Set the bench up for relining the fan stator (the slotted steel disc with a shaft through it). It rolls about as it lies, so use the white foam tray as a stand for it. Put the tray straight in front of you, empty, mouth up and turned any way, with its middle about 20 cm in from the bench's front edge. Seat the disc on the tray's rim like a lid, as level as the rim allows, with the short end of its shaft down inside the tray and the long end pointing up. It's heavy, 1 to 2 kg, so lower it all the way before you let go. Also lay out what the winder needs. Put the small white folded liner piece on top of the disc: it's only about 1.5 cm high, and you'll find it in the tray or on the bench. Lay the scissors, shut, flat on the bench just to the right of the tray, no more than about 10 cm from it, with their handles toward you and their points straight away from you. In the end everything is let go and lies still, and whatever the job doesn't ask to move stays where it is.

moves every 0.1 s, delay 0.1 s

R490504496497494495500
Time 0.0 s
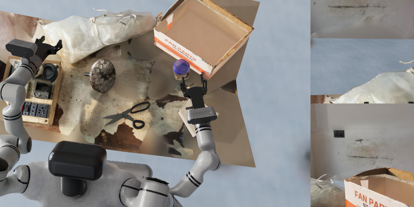C579 R529812334486527595599501514064e506803218 L393815374520561577597499476065e373799271

R481509492494489490500
R478510491493487488500
R479511490493486488500e528489490
R479511491493486488500e530488491
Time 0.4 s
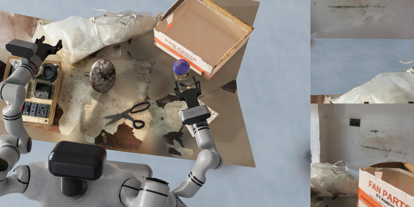C579 R521815332476536590595490529064e511801217 L393815374520561577597499476065e373799271

R482510490493487488500
R480510490493487488500
R479510490493486488500
R479510491493486488500
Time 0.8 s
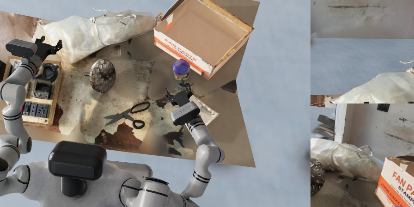C579 R512820328466550580585479549064e520797217 L393815374520561577597499476065e373799271

R479510491494487488500
R479510491494486488500
R480510491493486488500
R480509491493487488495
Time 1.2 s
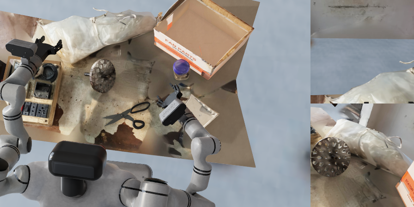C579 R502824324461563567569472567064e527794222 L393815374520561577597499476065e373799271

R479509491494487488495
R480509492494486488500
R480509492494486488500
R480509492494486488500
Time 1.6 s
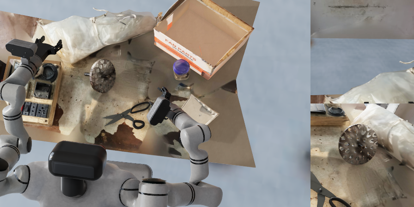C579 R493828320460576552549470582060e532791232 L393815374520561577597499476065e373799271

R480509491494486488500
R480508492494487488500
R480508493494487488500
R479508493494486488500
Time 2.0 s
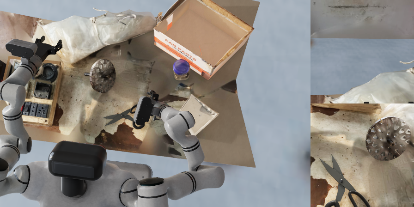C579 R484833315465586536527472592060e533788246 L393815374520561577597499476065e373799271

R479508493494486488500
R478508492494486488500
R478508492494486489500
R478508492493486489500
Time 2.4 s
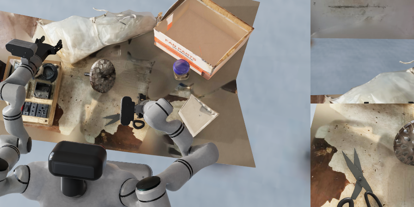C579 R475837312475595521503479598060e528784262 L393815374520561577597499476065e373799271

R478509493493487489500
R479507493495488490495
R482506494496489491495
R486505495496491493500
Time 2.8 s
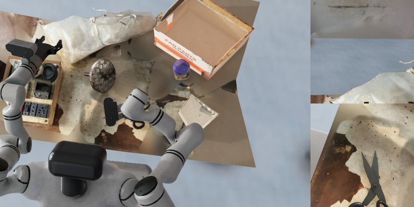C579 R466841308489599508481490598056e517780275 L393815374520561577597499476065e373799271

R492503498498495496500
R494502497498496497500
R494503496498496496500
R492503497498496496500
